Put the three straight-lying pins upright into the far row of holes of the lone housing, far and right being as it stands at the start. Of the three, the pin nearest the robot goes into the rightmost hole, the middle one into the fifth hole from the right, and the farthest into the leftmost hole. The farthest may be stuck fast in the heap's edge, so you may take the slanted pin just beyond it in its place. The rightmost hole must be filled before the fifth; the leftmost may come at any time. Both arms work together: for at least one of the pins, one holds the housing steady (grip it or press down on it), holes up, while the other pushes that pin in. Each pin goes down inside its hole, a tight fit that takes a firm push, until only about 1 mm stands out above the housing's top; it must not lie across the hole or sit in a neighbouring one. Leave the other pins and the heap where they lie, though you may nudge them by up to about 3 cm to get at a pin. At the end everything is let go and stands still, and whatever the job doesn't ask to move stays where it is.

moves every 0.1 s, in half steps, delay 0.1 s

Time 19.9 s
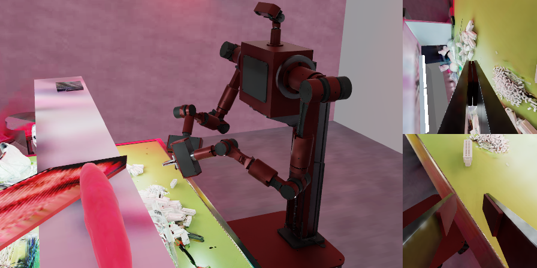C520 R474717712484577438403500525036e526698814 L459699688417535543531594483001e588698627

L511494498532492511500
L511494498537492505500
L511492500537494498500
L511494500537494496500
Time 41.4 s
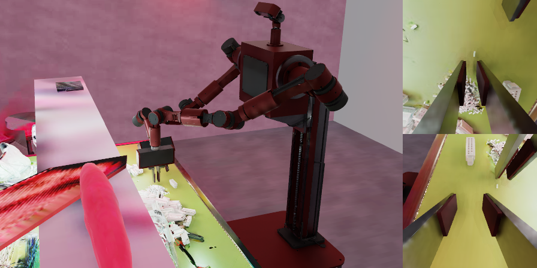C520 R455718709530577443411500454035e487681804 L449721690498600505593500537014e520637654

hold
L498504499500500500494
L498508499500500500494
L500510500
L500508500
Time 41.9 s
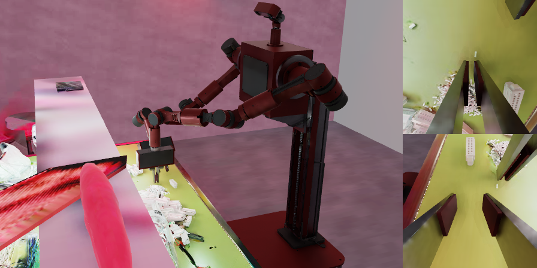C520 R455718709530577443411500454035e487681804 L448722690498600505593500537007e520636654

L499506502
L500506500
L500504500
L501504498
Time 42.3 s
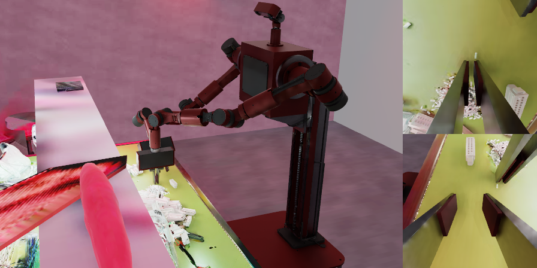C520 R455718709530577443411500454035e487681804 L449723690498600505593500537006e520636655

L501504496
L502504494
L502502494
L502502494
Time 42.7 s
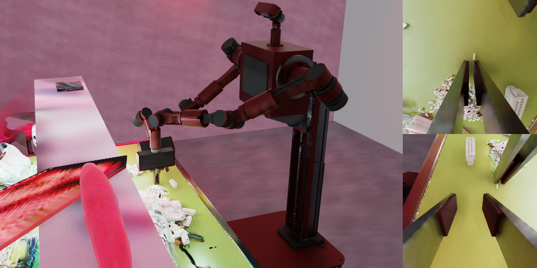C520 R455718709530577443411500454035e487681804 L449723690498600506593499536006e521637654

L502504494
L502504494
L501500496
L502500494
